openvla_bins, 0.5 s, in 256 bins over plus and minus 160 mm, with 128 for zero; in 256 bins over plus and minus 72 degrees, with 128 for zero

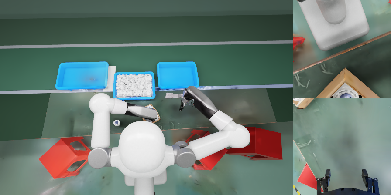R 283 60 1152, 0 32 95, 25 -92 31, 68. L 23 195 1219, 0 31 95, -95 -28 9, 52. Camera 1273, 1 -32 -95

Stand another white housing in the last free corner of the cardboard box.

128 128 128 128 128 128 254 128 128 130 128 128 128 248
